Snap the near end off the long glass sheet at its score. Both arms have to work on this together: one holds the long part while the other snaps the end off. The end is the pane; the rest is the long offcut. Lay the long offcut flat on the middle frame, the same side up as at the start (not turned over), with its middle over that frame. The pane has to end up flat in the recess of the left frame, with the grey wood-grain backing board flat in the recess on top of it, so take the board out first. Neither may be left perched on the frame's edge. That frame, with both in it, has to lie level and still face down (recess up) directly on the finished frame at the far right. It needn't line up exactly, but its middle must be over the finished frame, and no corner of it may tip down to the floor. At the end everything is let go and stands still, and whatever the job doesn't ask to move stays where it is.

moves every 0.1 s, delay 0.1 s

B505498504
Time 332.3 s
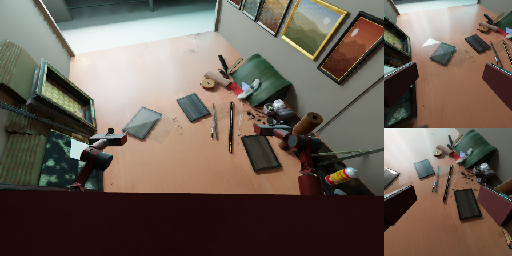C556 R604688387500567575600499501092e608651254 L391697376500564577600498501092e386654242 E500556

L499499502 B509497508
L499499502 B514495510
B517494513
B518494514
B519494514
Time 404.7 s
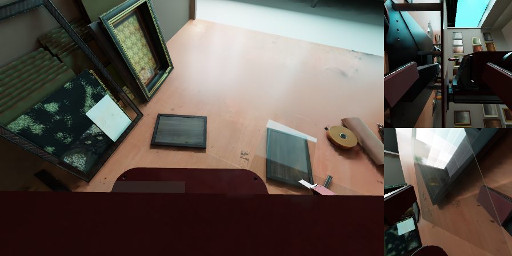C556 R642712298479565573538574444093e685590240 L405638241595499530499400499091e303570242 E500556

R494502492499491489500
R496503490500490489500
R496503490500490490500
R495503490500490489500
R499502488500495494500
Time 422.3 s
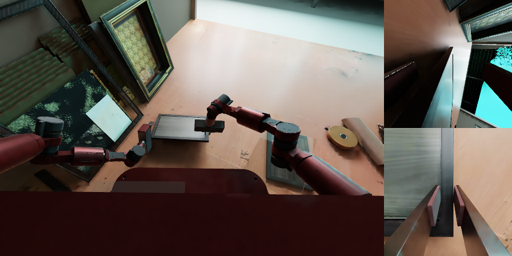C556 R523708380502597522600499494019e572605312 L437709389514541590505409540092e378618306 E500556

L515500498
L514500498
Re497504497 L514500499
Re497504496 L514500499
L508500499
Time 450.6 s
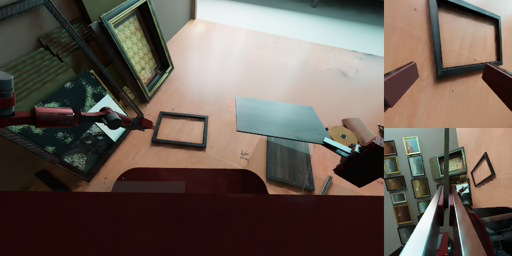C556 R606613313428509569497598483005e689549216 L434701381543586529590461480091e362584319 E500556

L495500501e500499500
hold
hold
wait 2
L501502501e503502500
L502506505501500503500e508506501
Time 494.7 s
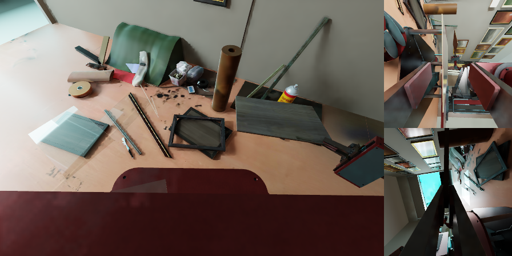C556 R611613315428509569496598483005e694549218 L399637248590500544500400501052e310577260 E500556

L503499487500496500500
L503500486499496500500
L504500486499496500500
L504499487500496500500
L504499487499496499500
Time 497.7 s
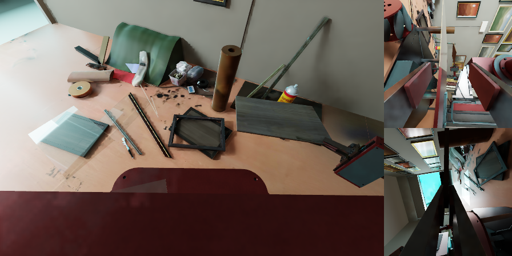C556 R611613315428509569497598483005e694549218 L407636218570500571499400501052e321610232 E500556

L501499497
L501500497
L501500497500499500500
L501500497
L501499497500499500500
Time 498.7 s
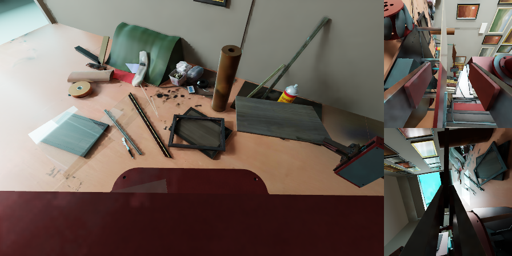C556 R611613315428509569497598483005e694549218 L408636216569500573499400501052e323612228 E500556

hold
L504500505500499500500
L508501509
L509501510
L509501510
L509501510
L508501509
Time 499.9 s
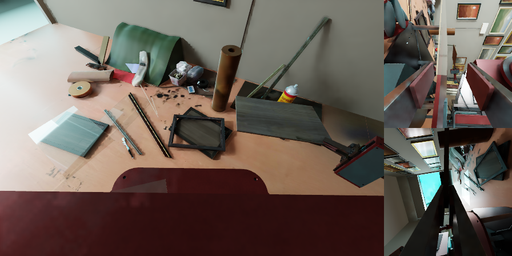C556 R611613315428509569497598483005e694549218 L416637225568500573499400501045e324614232 E500556

L508501509
L504504505500500500475
L501507501500500500475
L500505500500500500483
L500503500500500500488
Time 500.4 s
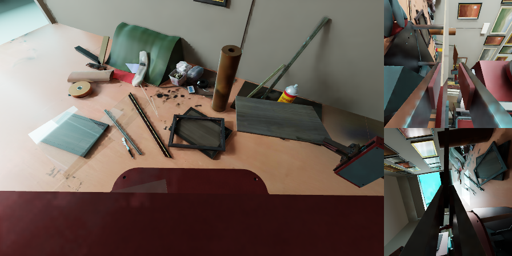C556 R611613315428509569497598483005e694549218 L419639228568500574499400501022e325615234 E500556

L500503500500500500487
L500503500500500500488
L500496500
L500488500
L500485500
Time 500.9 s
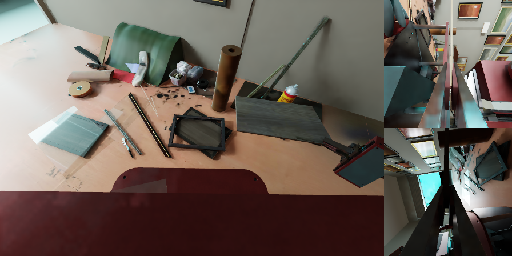C556 R611613315428509569497598483005e694549218 L419639228568500574499400501002e325615234 E500556

L500486500
L500486500
L500488500
L500494500
hold
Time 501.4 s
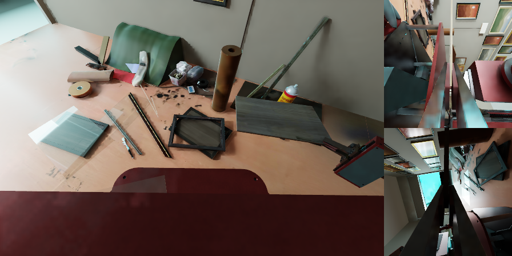C556 R611613315428509569497598483005e694549218 L419633229568500574499400500002e323613235 E500556

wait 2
L500500503e500500501
L500502511501501499499e498497509
L499503523502502497499e496494518
L498504534502502496499e494489527
L497503544503503496499e492484533
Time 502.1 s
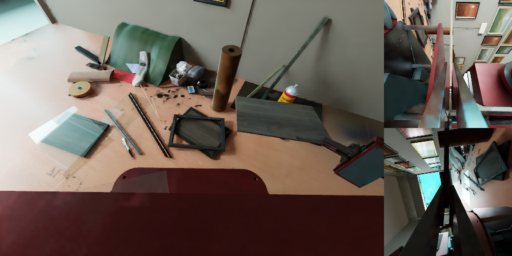C556 R611613315428509569497598483005e694549218 L419633233569498572497400500002e322612238 E500556

L496500552504503495499e490478537
L496495558504503495499e490472537
L495489562504504495499e489465537
L494483564504504495499e489460533
L494477563504503495499e490458527
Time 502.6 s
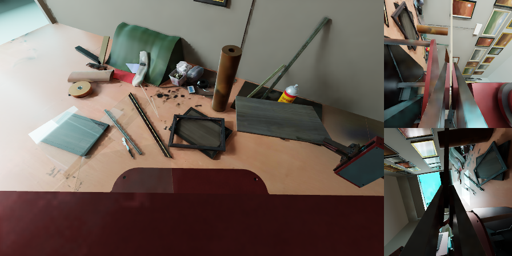C556 R611613315428509569497598483005e694549218 L418632265573486567485401496002e317596259 E500556

L494471561503502495499e491457521
L494466556503502495499e491457514
L494464550503502495499e492459507
L495464543503501495499e493464503
L495466534502501495499e495469499
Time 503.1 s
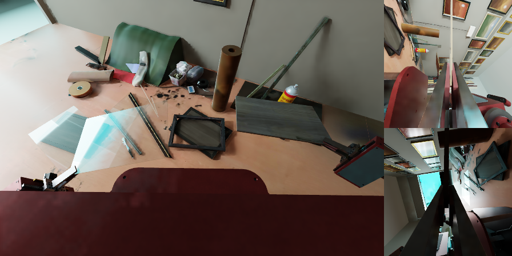C556 R611613315428509569497598483005e694549218 L415616295574477563475403495002e312575268 E500556

L496470526502501496499e496474497
L497477519502501498499e497481497
L498486511e498489498
L499494504e499496499
hold
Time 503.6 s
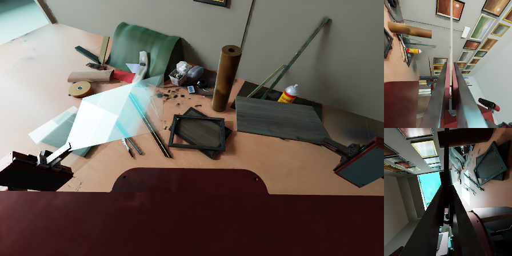C556 R611613315428509569497598483005e694549218 L414604305574472561470405493002e310564267 E500556

hold
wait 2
L501505502e502504504
L504520505498502502499e505509512
L509538509496505505499e509514521
L514554514495507507499e514521529
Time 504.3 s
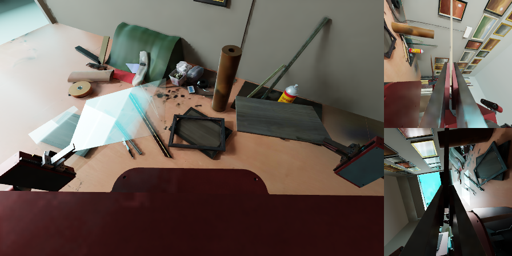C556 R611613315428509569497598483005e694549218 L414611307576476560472404496002e312567271 E500556

L519567519494508509499e520527536
L523576524494508511499e527531542
L526582530494508512499e534534545
L531583535494508512499e542536545
L536580541496507512499e549536545
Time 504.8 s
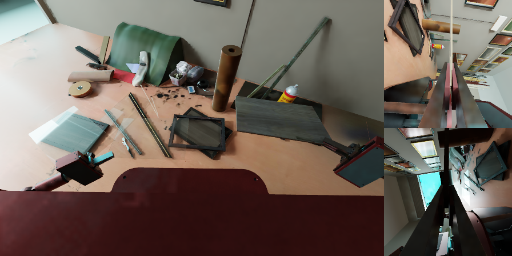C556 R611613315428509569497598483005e694549217 L425651320587499550493401510002e327583291 E500556

L541573547498506511499e555535542
L547564550498504510499e560532538
L551554552499502509499e563529533
L554542554500501507499e563525527
L556530552501500505499e562521521
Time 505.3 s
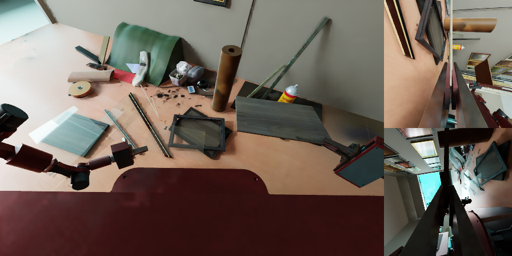C556 R611613315428509569497598483005e694549217 L446685344588517543513402513002e354599310 E500556

L554519547502499504499e558516516
L549510540501498502499e551512512
L542504532501498501499e542509507
L532501523e531506504
L519499513e519503502
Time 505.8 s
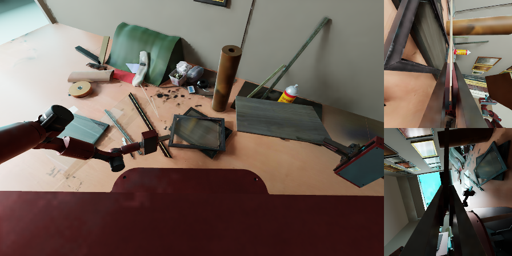C556 R611613315428509569497598483005e694549217 L474696369586522546519403511002e383607317 E500556

L507499504e507501501
hold
hold
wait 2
L503505501501498500499
L507510501501497499499
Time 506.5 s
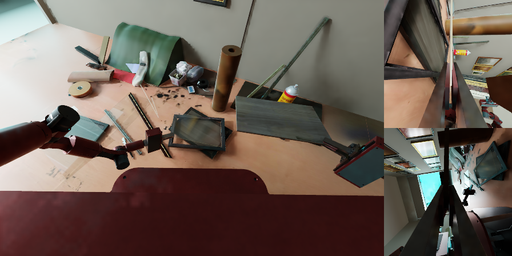C556 R611613315428509569497598483005e694549217 L477696372586522547519402511002e388608318 E500556

L508511500500497499499
L505507499
L503506502
L502508506
L502507505
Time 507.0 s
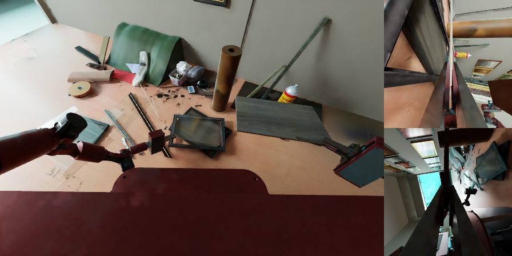C556 R611613315428509569497598483005e694549217 L479701373584521550518402511002e392614314 E500556

L502505503
L502505503
L502505503
L503503502
L503501502
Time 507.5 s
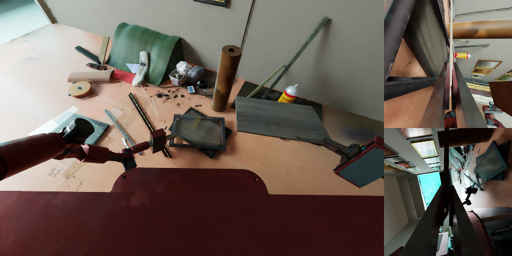C556 R611613315428509569497598483005e694549217 L480703376584520550517402511002e396617313 E500556

L504500502
L504500502
L503503502496501506529
L502506501492503512529
L503505504492502515540
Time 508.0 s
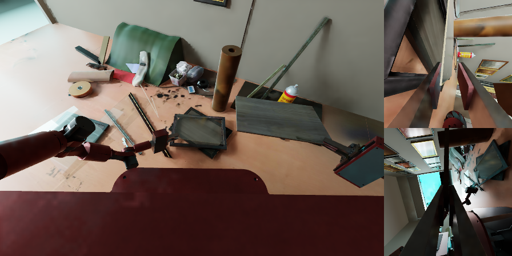C556 R611613315428509569497598483005e694549217 L483705375584526548522403514021e398615314 E500556

L504505506492500516532
L507504506491500515537
L509503507491500515530
L506505506492500515505
L504509503492500514500
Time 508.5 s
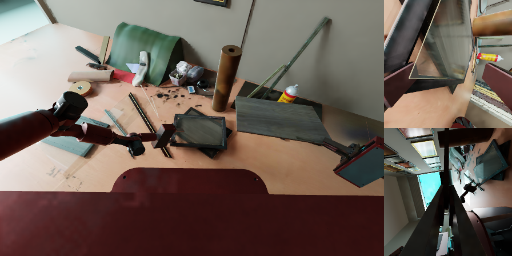C556 R611613315428509569497598483005e694549217 L485709378570559540552419529092e399599324 E500556

L499504500495500507500
L495497497
L492497497500501501500
L492497498
L492498497
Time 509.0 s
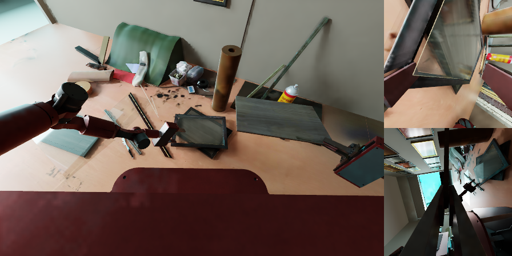C556 R611613315428509569497598483005e694549217 L485709377565567535559426533092e402593327 E500556

L492498496
L493498496
L493499497
L491496496
L490493494
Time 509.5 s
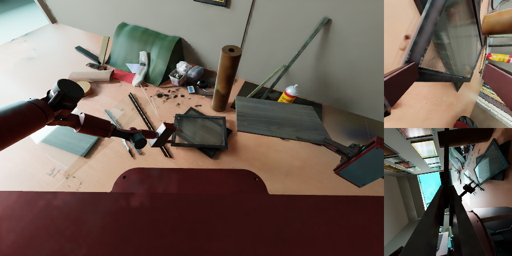C556 R611613315428509569497598483005e694549217 L481708375565567535559426533092e399590328 E500556

L490492495
L489492496
L489492496
L490492495
L491492495e488491501
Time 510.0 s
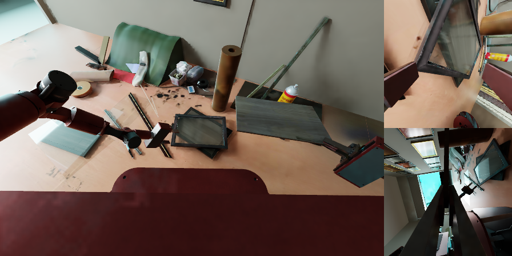C556 R611613315428509569497598483005e694549217 L476704372565567535559426533092e396583330 E500556

L490492496e486492500
L489492496
L489492495
L490492495
L489492495
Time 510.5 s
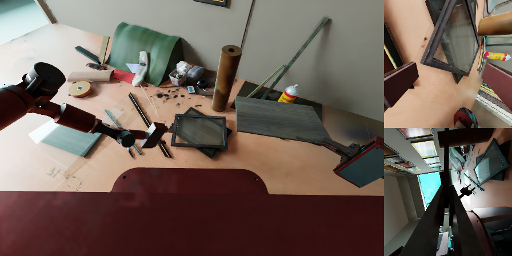C556 R611613315428509569497598483005e694549217 L471699369565567535559426533092e390578331 E500556

L490492495
L491492496
L490492495e485493498
L490492495e484493498
L489492495
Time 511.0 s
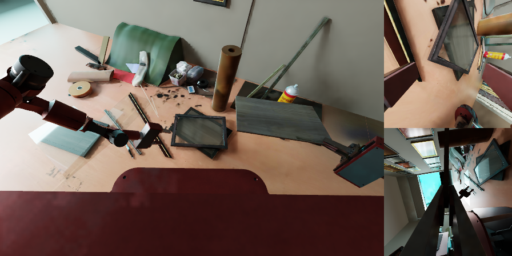C556 R611613315428509569497598483005e694549217 L465695367565567535559426532092e385574331 E500556

L489492495
L489492495
L490492495
L491493496
L495496498
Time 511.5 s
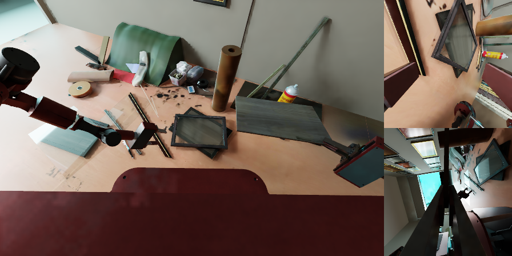C556 R611613315428509569497598483005e694549217 L460691364565567535559426532092e380569330 E500556

L498499500e492501497
hold
hold
hold
hold
